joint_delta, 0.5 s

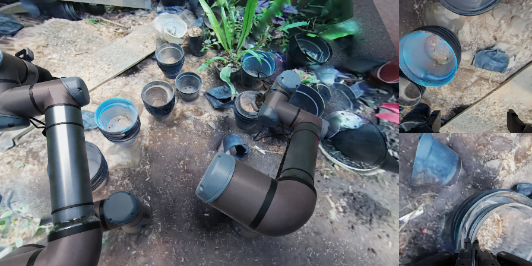R joints 62 -100 123 -122 -81 35, 460 -298 198, 22 6 -97, 86 46 22, 5. L joints 108 -115 107 -109 -99 16, 369 468 443, 48 -1 -88, -1 100 -2, 87. Camera -131 -17 1088, 46 0 -89, 3 -100 2

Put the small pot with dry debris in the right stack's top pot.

R500500500499501499495
